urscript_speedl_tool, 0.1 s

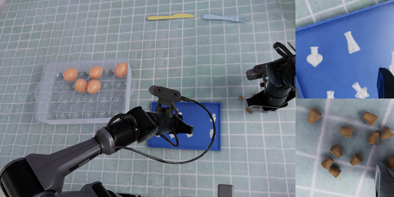R 186 850 312, 1 100 -2, 99 0 16, 14. L -81 787 267, 29 90 32, 90 -14 -41, 15. Camera 863, -19 90 39, 98 21 0

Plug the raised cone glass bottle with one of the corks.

speedl(in_tool([0.000, 0.000, 0.000, 0.00, 0.00, 0.00]), a=5) # right
rq_move(220) # right
speedl(in_tool([-0.015, 0.003, -0.030, -0.14, 0.23, 0.10]), a=5) # left
rq_move(228) # left
